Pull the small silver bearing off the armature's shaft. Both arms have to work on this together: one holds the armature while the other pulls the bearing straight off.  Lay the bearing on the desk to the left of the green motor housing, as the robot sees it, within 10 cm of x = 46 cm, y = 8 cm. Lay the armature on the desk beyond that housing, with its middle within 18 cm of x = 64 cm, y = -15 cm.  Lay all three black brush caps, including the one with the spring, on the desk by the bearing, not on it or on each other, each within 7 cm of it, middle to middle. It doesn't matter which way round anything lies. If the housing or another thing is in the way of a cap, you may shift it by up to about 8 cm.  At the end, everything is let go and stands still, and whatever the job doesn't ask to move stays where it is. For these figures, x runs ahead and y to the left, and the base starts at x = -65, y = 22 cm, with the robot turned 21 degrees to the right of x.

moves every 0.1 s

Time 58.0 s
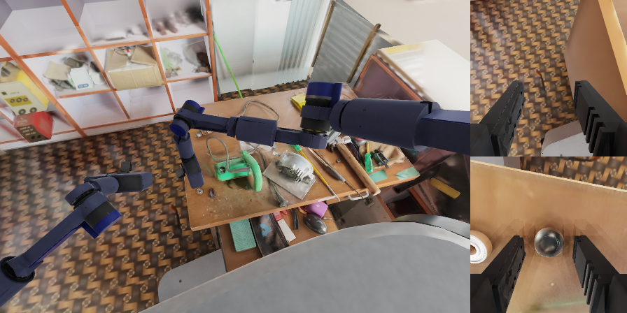C555 R462687353500600499461501592031e545595337 L418662343496582557600500506031e369626235 E478556

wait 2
R500485500
R500470500
R512460502500502500500
R524454505500504500500
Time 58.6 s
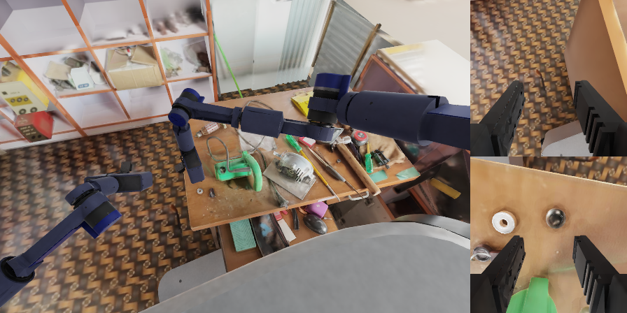C555 R465674353501600499463501593031e550592342 L418662343496582557600500506031e369626235 E478556

R529453507501504500500
R529453506501504500500
R529453506500505500500
R529452507500505500500
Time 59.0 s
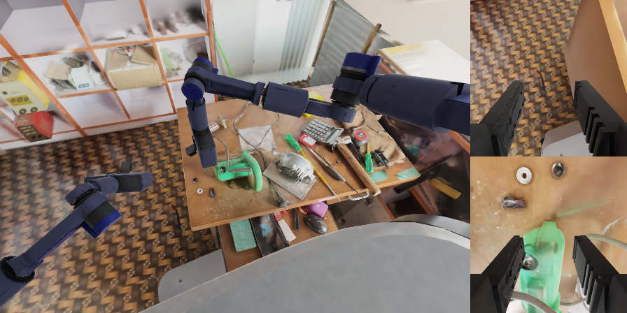C555 R478653355501600499470501595031e564586350 L418662343496582557600500506031e368626235 E478556

R529452506500504500500
R529452506500504500500
R529452506500505500500
R528452506500505500500
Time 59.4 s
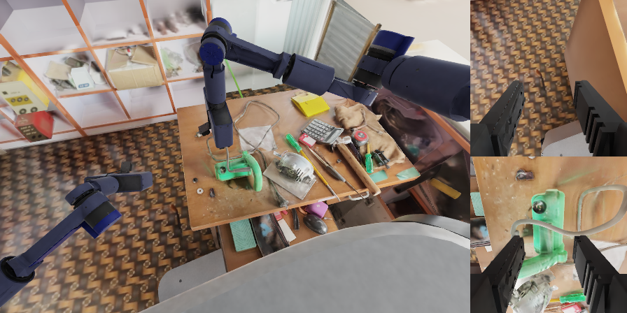C555 R490632357501600499476501597031e573578356 L418662343496582557600500506031e368626235 E478556

R516474504
R504495502
hold
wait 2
R505502504e506499501
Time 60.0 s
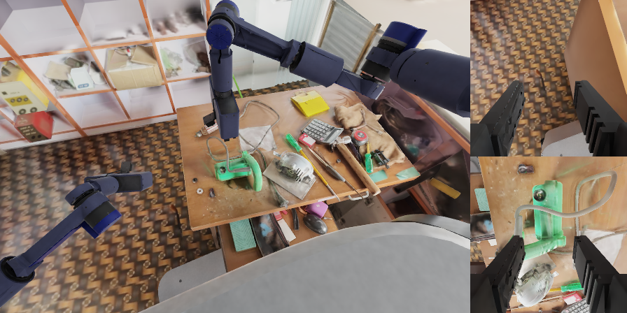C555 R493627358500600499477501597031e578575358 L418662343496582557600500506031e368626235 E478556

R519510515501498500500e522497504
R539519528502496499500e543493506
R560526536502495498500e560489505
R576530539501494498500e574485501
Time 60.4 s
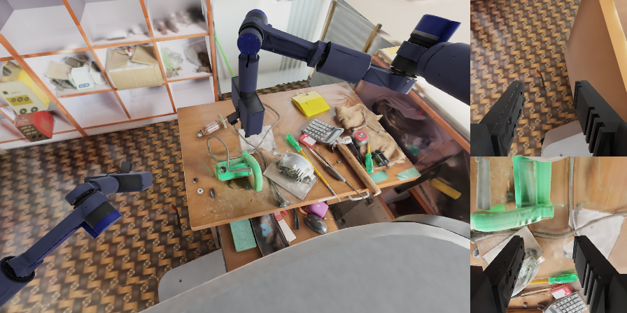C555 R512636370502600501470499595031e597572359 L418662343496582557600500506031e368626235 E478556

R590532537500495498500e583481493
R599530530500496499500e587478484
R603527520499497500500e586476475
R600524509498498500500e579475467
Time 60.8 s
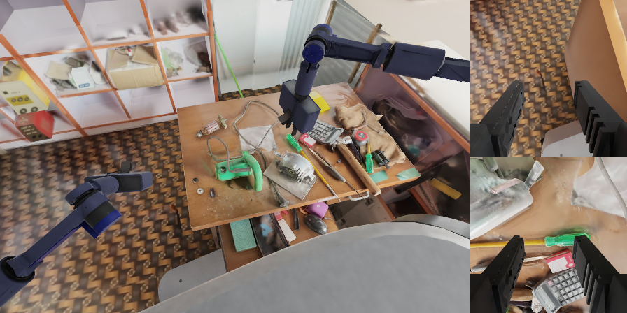C555 R554649381502600500463500593031e632563351 L418662344496582557600500506031e368626235 E478556

R591519500498499501500e567477464
R576514494e555480464
R557510492499500501500e539485471
R533505495e522491482
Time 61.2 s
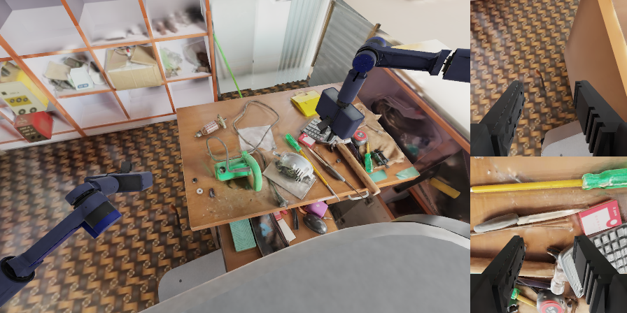C555 R583655379501600499461502592031e653555338 L418662344496582557600500506031e368626235 E478556

R512501498e508497493
hold
hold
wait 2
R504510500e501502499
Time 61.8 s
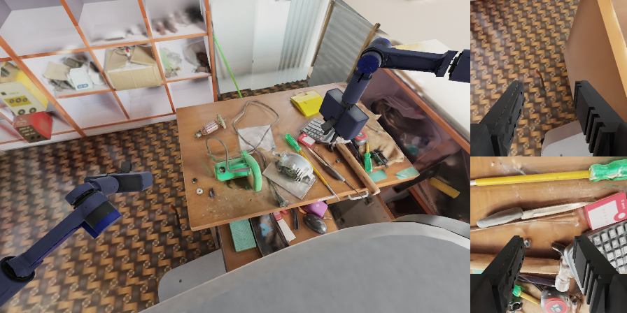C555 R584655378500600499461501592031e655555337 L418662343496582557600500506031e368626235 E478556

R516533499500501501500e504506496
R532555495e508509492
R543564491e509511490
R544558488500499499500e508509491
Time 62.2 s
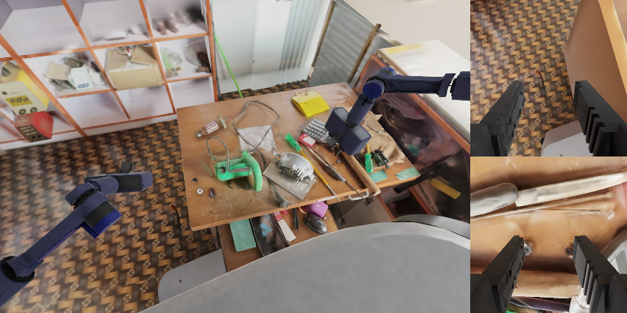C555 R597677376499600499461500592031e658558334 L418662343496582557600500506031e368626235 E478556

R531538490e506506494
R513514495e502503497
R503502499
hold
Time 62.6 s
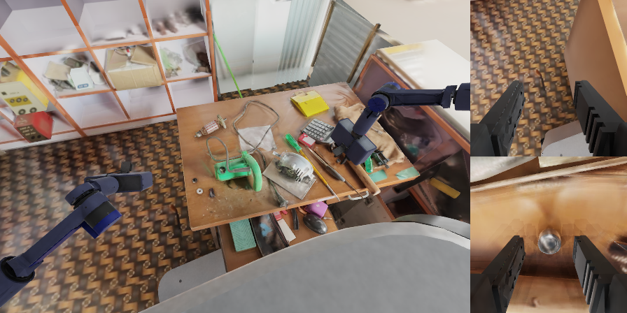C555 R604684374500600499461501592031e659559332 L418662343496582557600500506031e368626235 E478556

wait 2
R501504500501500499500
R502509501
R501508501
R500506499
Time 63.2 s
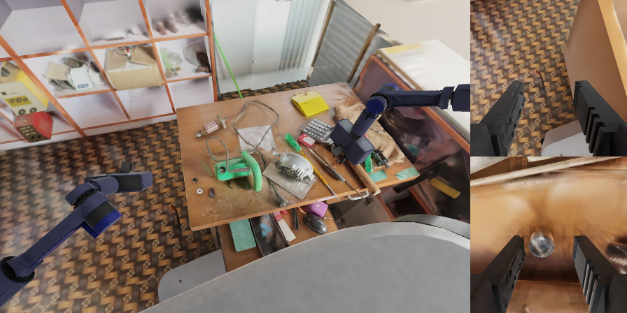C555 R604686375500600500461500592031e658560333 L418662343496582557600500506031e368626235 E478556

R500503499500500500469
R500501500500500500469
R500500500500500500483
R500500500500500500487
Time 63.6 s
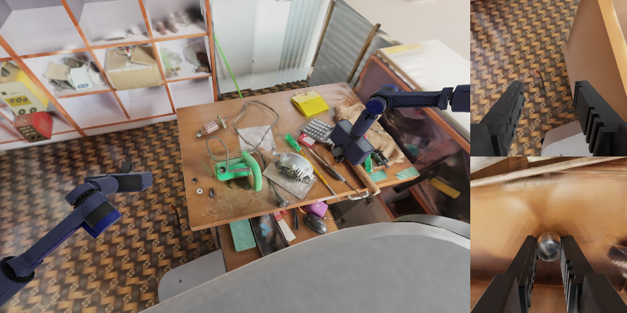C555 R604687375500600500461500592014e659560332 L418662343496582557600500506031e368626235 E478556

R500500500500500500487
R500500500500500500487
R500480500
R500460500
R489453507
R478452512
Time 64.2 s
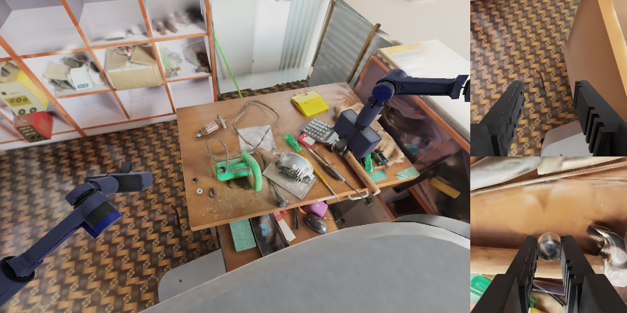C555 R602671376501600500461501592014e661555331 L418662344496582557600500506031e368626235 E478556

R474451514
R474451515
R474452515
R474452514
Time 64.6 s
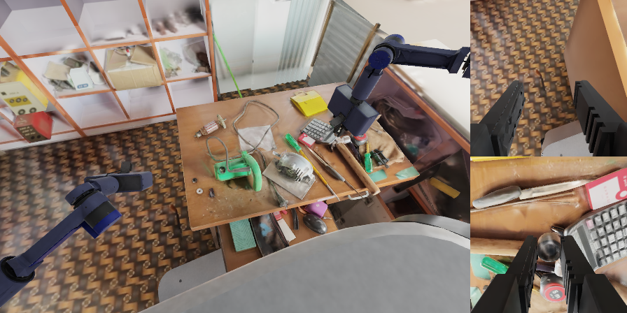C555 R591650382501600500461501592014e658551334 L418662343496582557600500506031e368626235 E478556

R484472508
R495493502
hold
hold
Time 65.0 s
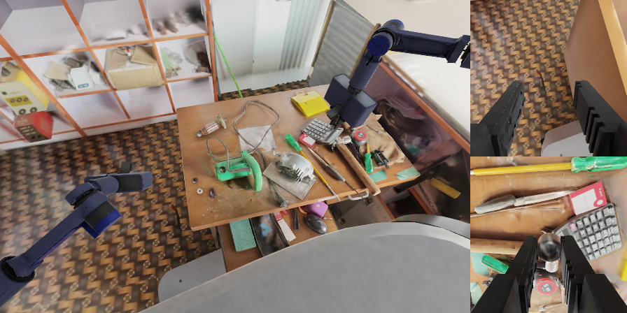C555 R587645384500600500461499592014e655550336 L418662343496582557600500506031e368626235 E478556

hold
R495500501e496501504
R481500503500499499490e486505513
R462499505500498498490e472509524
R443498503501498497490e458513532
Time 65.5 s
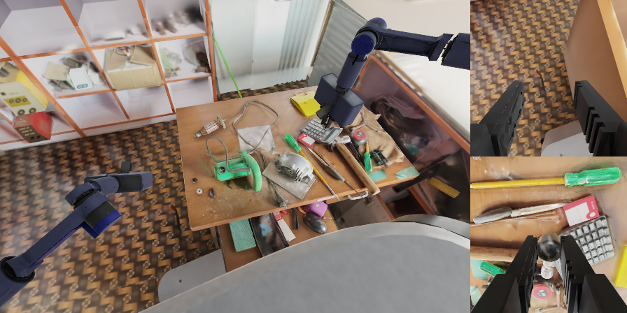C555 R576645385503600500460501592014e647553343 L418662343496582557600500506031e368626235 E478556

R427497499501497497490e445518536
R414495493501496498490e433521536
R405493484501497499490e424523531
R401491473501498500490e418524525
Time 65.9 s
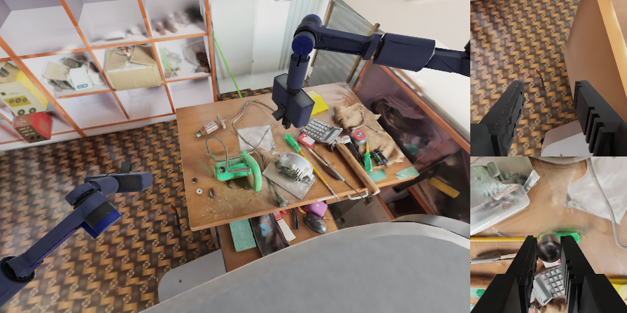C555 R538642380506600502458500591014e618561357 L418662343496582557600500506031e369626235 E478556

R401489463e415524516
R406486456e415522507
R414485451501499501490e421520499
R427484450500500502490e430517492
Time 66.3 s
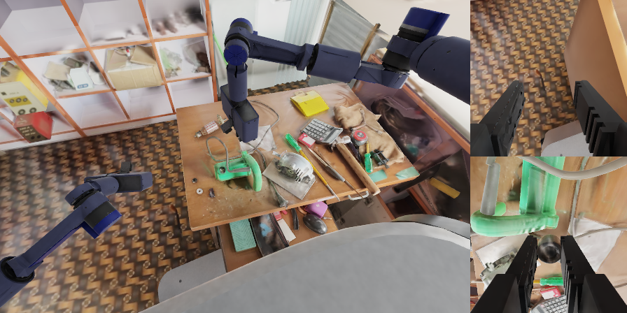C555 R500636362505600503458499591014e584570360 L418662343496582557600500506031e369626235 E478556

R442485455e444513489
R458488464499500502490e458509490
R476493478e477505493
R492498492e491502497
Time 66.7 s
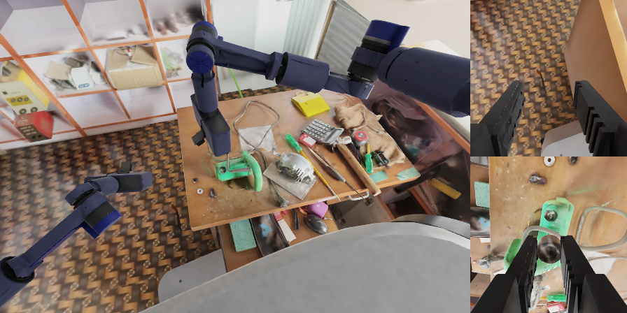C555 R485632349503600502458499591014e568574356 L418662343496582557600500506031e369626235 E478556

R499500498
hold
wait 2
R493515497e494509496
R476553488498502501490e483531485
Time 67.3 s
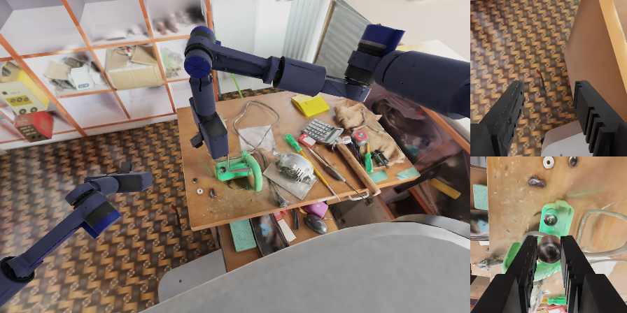C555 R482638348502600502459499591014e566578353 L418662343496582557600500506031e369626235 E478556

R463593473497503502490e473553470
R463611459498502501490e470562459
R472600453e474554457
R484565463499499501490e484534469
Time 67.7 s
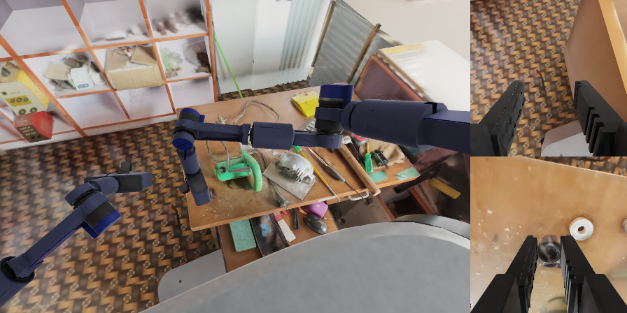C555 R469679332501600499462501592014e555599339 L418662343496582557600500506031e369626235 E478556

R494525483e495514488
R499504497
hold
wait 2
R499504500
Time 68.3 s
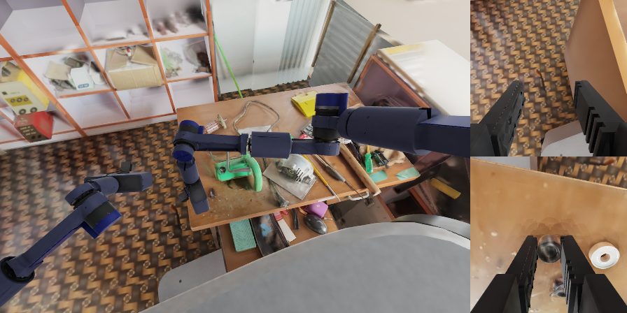C555 R468683330500600499461501592014e554602337 L418662343496582557600500506031e369626235 E478556

R499509501
R499507500
R500504499
R500502500500500499517
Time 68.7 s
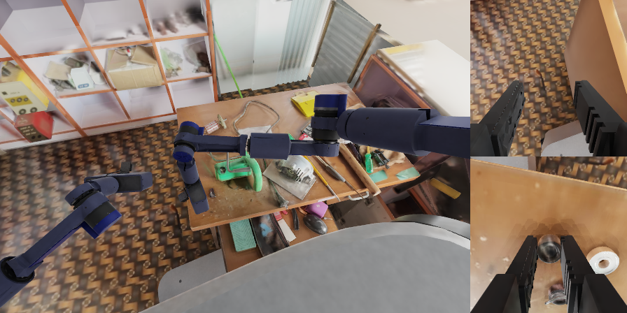C555 R467685331500600499461501592017e554603336 L418662343496582557600500506031e369626235 E478556

R500501500500500499518
R499500500500499500511
hold
hold
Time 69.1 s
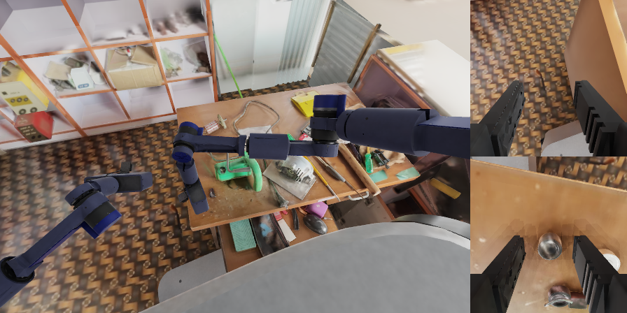C555 R467686331501600499461501592031e553602336 L418662343496582557600500506031e369626235 E478556

hold
R500476500
R500452500
R500445501
R500445501
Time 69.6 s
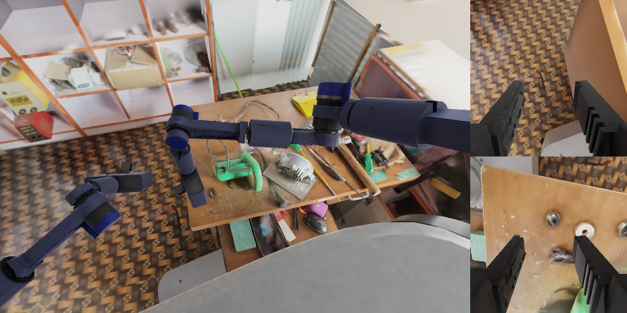C555 R468667330501600499460501592031e553597340 L418662343496582557600500506031e369626235 E478556

R499469501
R500493501
R501501501
hold
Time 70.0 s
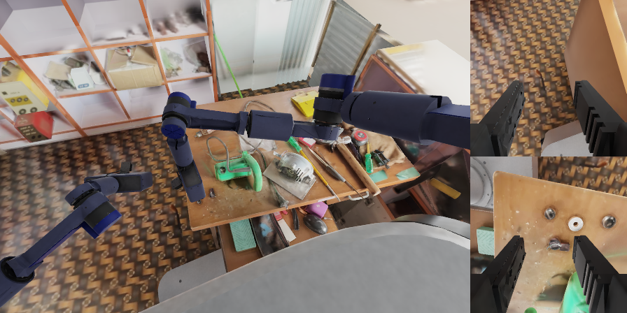C555 R467661331500600499460501592031e553594342 L418662343496582557600500506031e369626235 E478556

hold
hold
hold
hold
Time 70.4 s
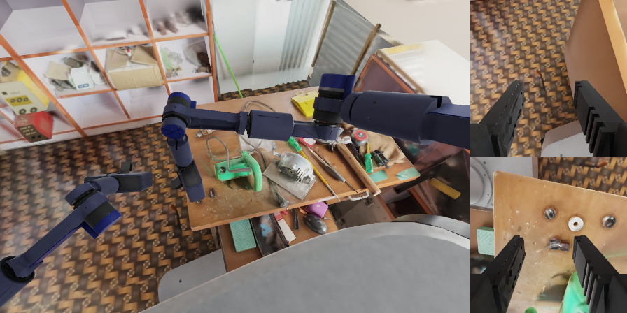C555 R467661331500600499460501592031e553594342 L418662343496582557600500506031e369626235 E478556

hold
hold
hold
hold
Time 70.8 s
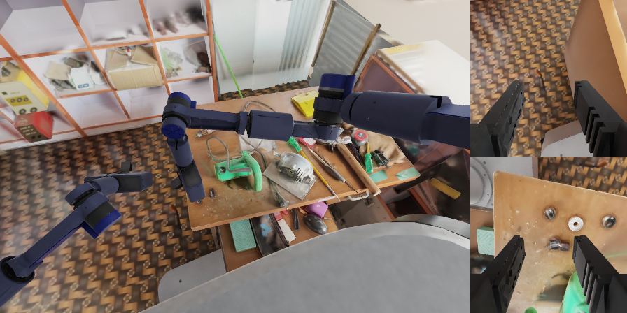C555 R467661331500600499460501592031e553594342 L418662343496582557600500506031e369626235 E478556

hold
hold
hold
hold
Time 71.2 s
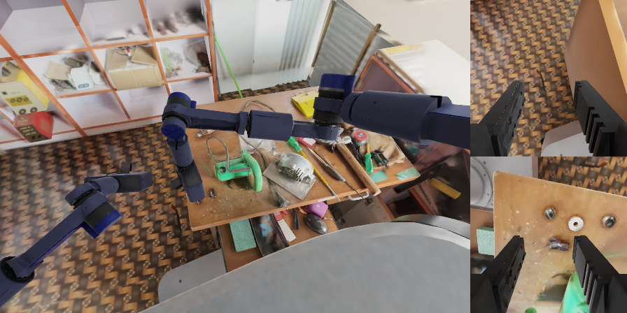C555 R467661331500600499460501592031e553594342 L418662343496582557600500506031e369626235 E478556

done
